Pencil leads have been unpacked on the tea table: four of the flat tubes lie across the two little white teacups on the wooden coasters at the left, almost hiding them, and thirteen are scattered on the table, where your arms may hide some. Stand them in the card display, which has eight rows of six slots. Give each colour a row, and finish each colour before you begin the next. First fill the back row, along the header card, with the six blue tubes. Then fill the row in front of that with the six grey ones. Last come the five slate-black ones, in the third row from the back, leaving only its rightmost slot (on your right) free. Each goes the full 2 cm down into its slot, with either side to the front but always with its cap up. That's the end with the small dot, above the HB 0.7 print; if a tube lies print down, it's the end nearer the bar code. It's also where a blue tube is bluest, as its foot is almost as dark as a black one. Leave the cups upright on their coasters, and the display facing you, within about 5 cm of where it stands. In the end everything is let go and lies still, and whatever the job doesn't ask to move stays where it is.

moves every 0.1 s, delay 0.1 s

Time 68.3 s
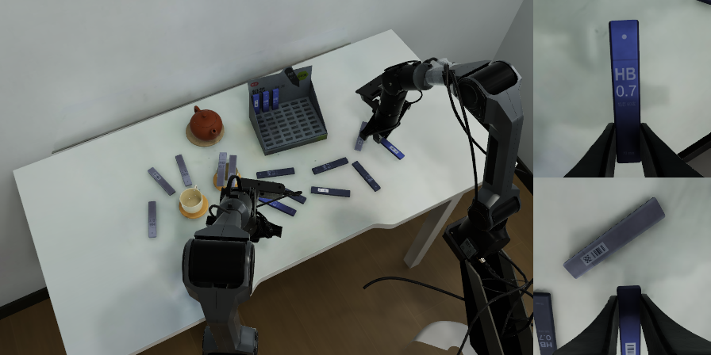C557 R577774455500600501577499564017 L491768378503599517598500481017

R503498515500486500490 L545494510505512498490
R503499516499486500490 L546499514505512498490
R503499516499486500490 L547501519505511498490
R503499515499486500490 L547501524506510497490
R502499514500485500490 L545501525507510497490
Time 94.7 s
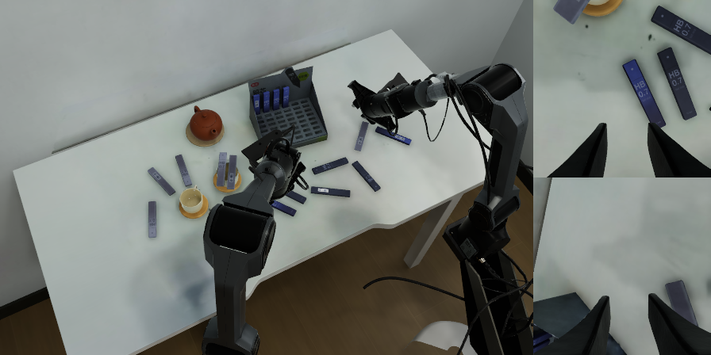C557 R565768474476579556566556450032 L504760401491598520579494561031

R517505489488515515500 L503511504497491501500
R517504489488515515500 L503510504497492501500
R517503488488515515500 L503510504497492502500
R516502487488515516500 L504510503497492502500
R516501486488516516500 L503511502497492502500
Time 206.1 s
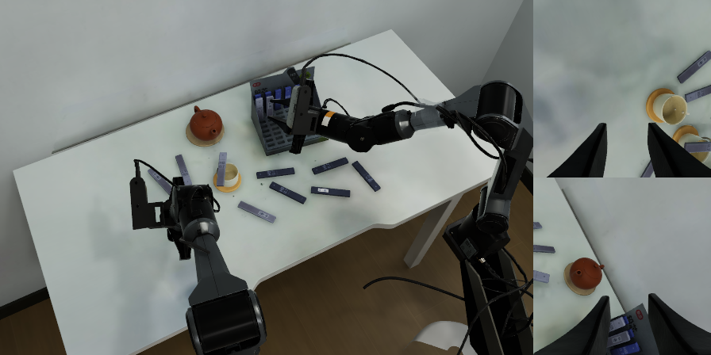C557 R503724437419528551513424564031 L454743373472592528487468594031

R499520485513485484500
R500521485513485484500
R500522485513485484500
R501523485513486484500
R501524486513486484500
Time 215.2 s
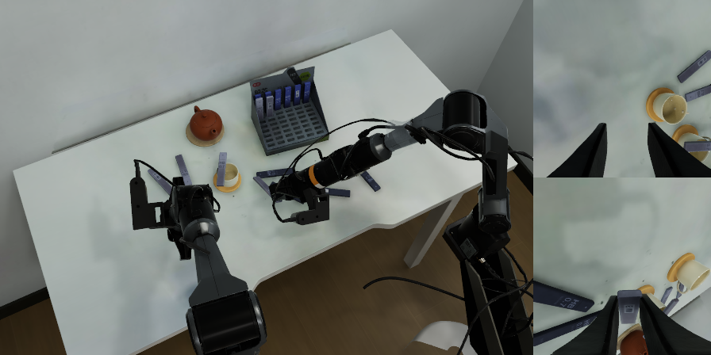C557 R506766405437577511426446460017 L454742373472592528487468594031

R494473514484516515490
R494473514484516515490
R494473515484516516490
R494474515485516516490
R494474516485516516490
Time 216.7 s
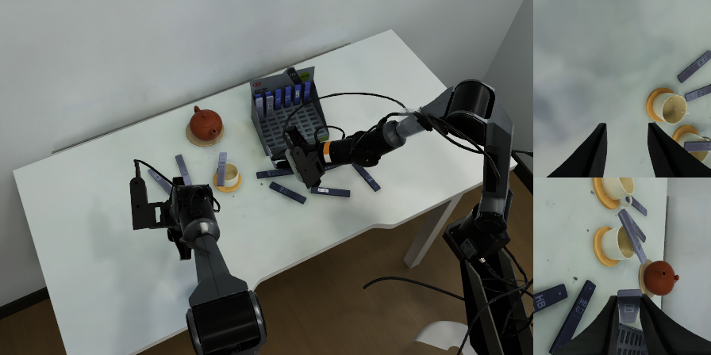C557 R506755424418552523461419543017 L454742373472592528487468594031

R497483508495507510490
R498486507495507509490
R498487507495507509490
R499487508494508509490
R499486509493508510490
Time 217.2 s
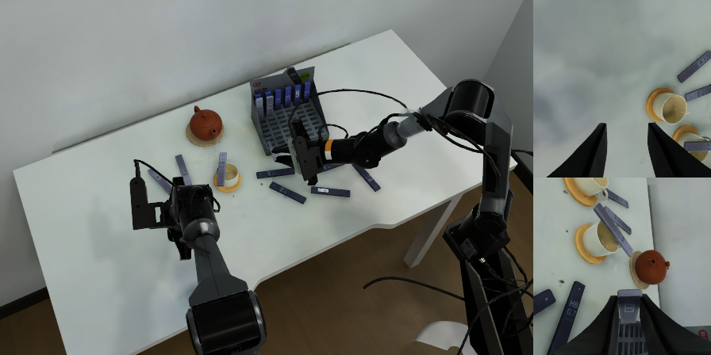C557 R506753427416547528474420553017 L454742373472592528487468594031

R498486507495506508490
R497487504498503506490
R497489502500501504490
R497489500500500504490
R497489500500500504490
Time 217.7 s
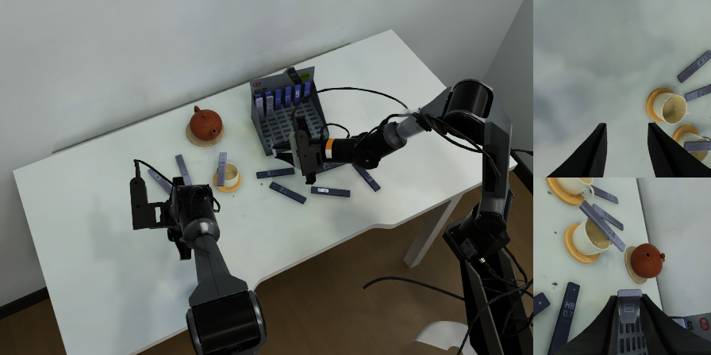C557 R506753429416544531480422559017 L454742373472592528487468594031

R497488500500500504490
R497490500501500503490
R498491500
R498492500
R498493500
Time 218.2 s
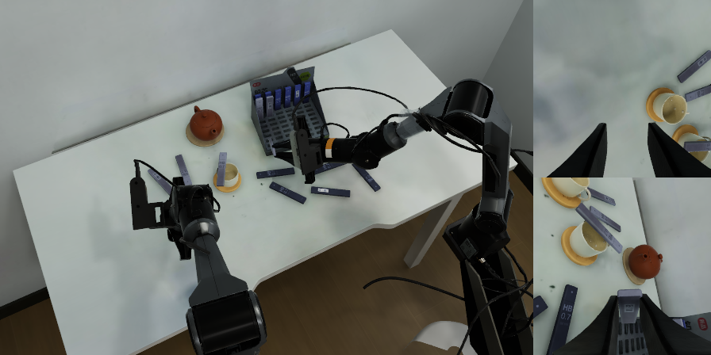C557 R506752429415543531482421559017 L454742373472592528487468594031

R499495500
R499497500
hold
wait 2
R501497506495505504490
R502495512491511509490
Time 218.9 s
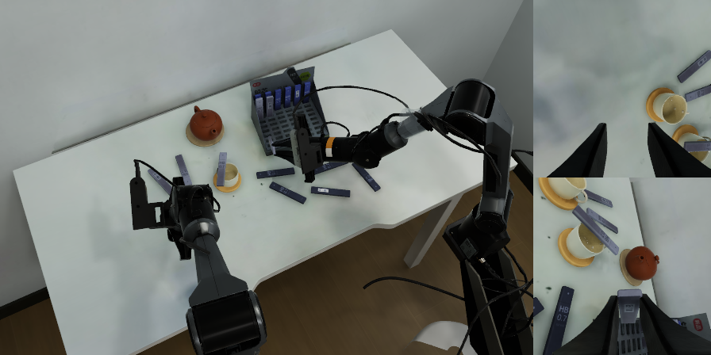C557 R506750429415542532483421559017 L454742373472592528487468594031

R503495517488515512490
R504497519486517513490
R506501519485517513490
R507505518485517512490
R508506519485517512490
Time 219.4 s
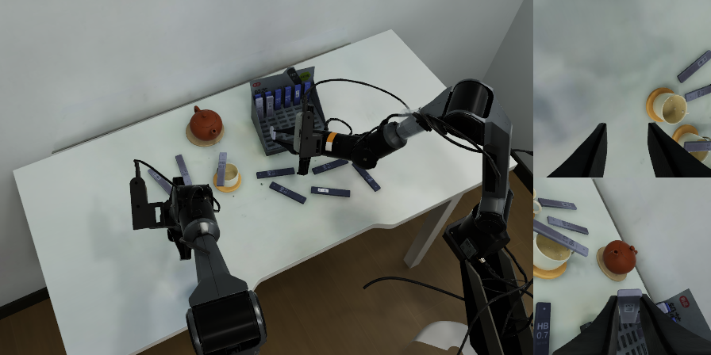C557 R506745436416532544510429570017 L454742373472592528487468594031

R508506518485517512490
R508506517486517513490
R507504517486517513490
R507503518486516513490
R507502519486516514490
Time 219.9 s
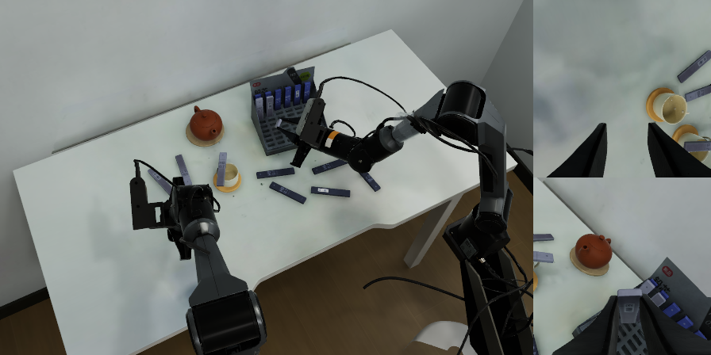C557 R510744444423526559540447575017 L454742373472592528487468594031

R508503519487516514490
R508503519487517514490
R508504518487517514490
R509504518488517514490
R509504517488516514490
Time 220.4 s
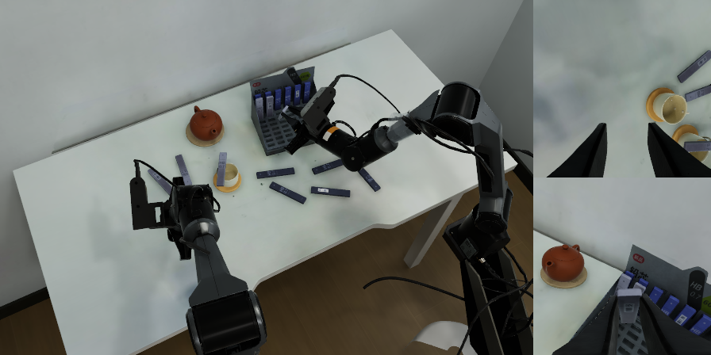C557 R513743453434522572566470569017 L454742373472592528487468594031

R509504517488516514490
R508505516488516514490
R508506515488516514490
R508507514488516514490
R508507512488516514490
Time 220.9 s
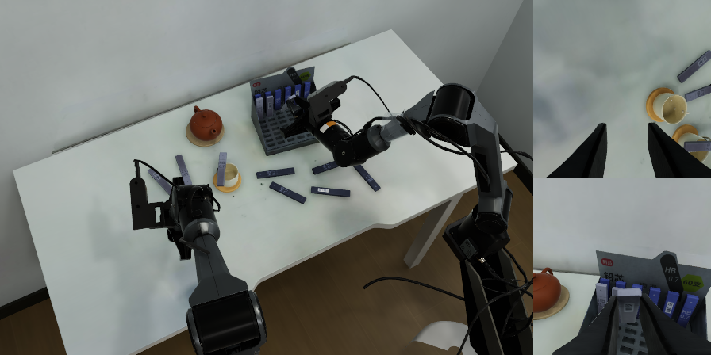C557 R517741460448521583584496554017 L454742373472592528487468594031

R506508510488516514490
R505509508488515515490
R500513509490512511490
R495517511493509508490
R491521513496504504490
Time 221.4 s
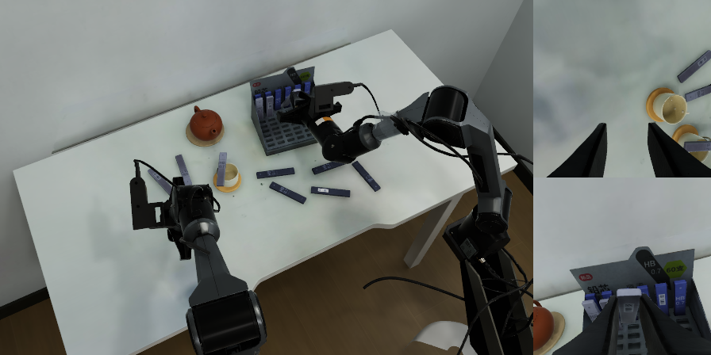C557 R519742465462524589592520533017 L454742373472592528487468594031

R491523513498502501490
R493519510
R494518508
R495517507
R495516506
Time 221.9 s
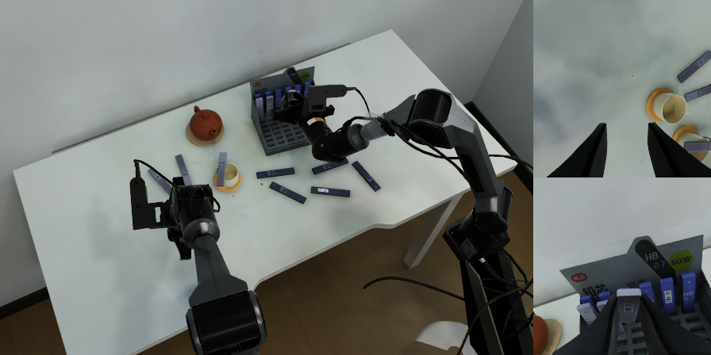C557 R516747469465525590593524529017 L454742373472592528487468594031

R496515504
R496514503
R497515503
R497516503
R498515503
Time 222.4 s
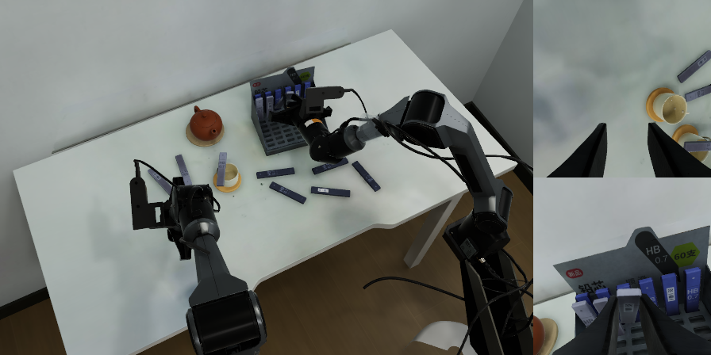C557 R515750470465525590593524530017 L454742373472592528487468594031

R498512502
R498509502
R499507501
R499507501
R499507501
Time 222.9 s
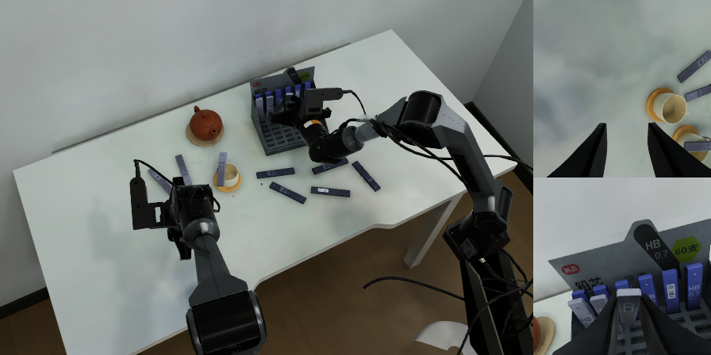C557 R515752471465525590593524530017 L454742373472592528487468594031

R499507500
R499506500
R499504500
hold
hold
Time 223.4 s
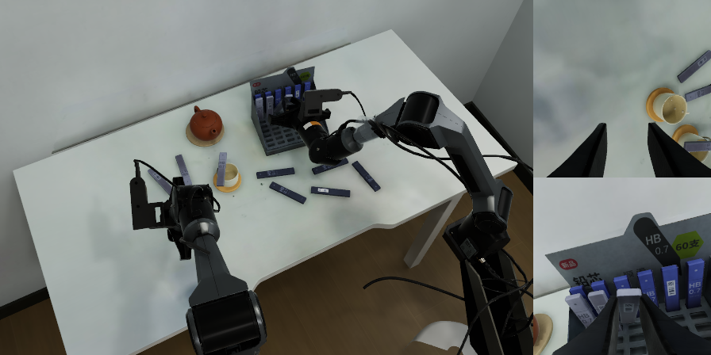C557 R515754471464526590593523530017 L454742373472592528487468594031

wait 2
R500505502
R499511504499500499490
R499513503
R499512501499500498490
R499508498
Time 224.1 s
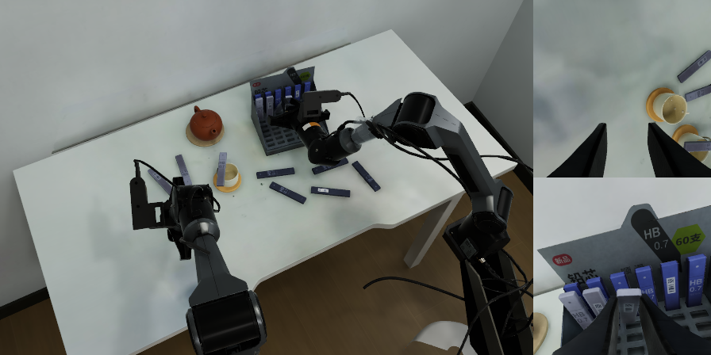C557 R515756472465526590593522530017 L454742373472592528487468594031

R500508496
R501508494498499498490
R502507494498499497490
R503507494498499497490
R503507493498499497490
R504507491498498496490
R505507489497498496490
R507507491497499496490
